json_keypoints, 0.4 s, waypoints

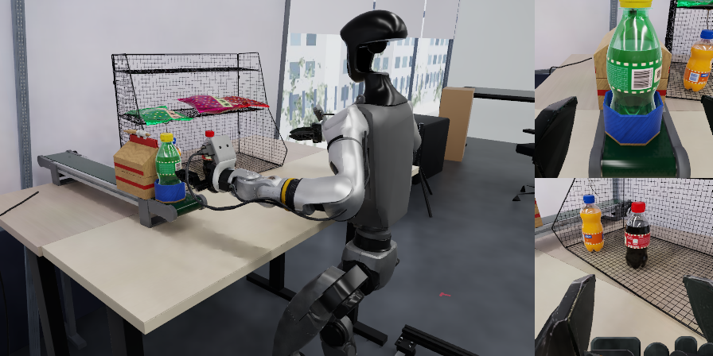R 342 -173 158, 82 56 -9, 56 -83 -1, 60. L 276 314 168, 100 0 2, 0 -100 0, 80. Camera -401 902 443, 59 -75 -32, -78 -62 1
{"right": {"points": [243.6, -240.7, 169.2, 319.7, -140.4, 158.4, 364.6, -206.1, 157.6]}, "left": {"points": [156.2, 313.6, 165.8, 276.2, 263.6, 168.6, 276.0, 364.0, 168.2]}}

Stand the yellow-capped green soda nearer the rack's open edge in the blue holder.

{"done": true}
